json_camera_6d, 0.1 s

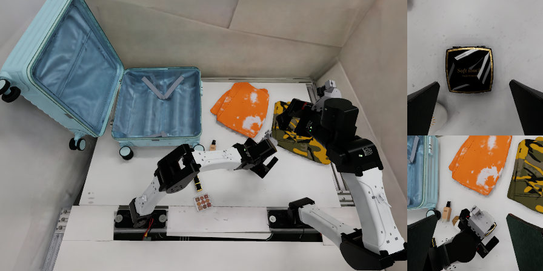R 291 -53 730, -15 -52 84, 95 15 26, 95. L 224 120 983, 43 1 90, 71 61 -35, 95. Camera 955, 0 -51 -86
{"right": {"position": [0.291, -0.053, 0.730], "rotation": [0.264, -0.842, -0.470, 0.952, 0.152, 0.264], "gripper": 0.095}, "left": {"position": [0.224, 0.120, 0.983], "rotation": [0.555, -0.793, -0.253, 0.711, 0.609, -0.350], "gripper": 0.095}}

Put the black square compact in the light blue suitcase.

{"right": {"position": [0.291, -0.053, 0.730], "rotation": [0.264, -0.842, -0.470, 0.952, 0.152, 0.264], "gripper": 0.095}, "left": {"position": [0.231, 0.127, 1.010], "rotation": [0.544, -0.801, -0.250, 0.723, 0.599, -0.344], "gripper": 0.095}}
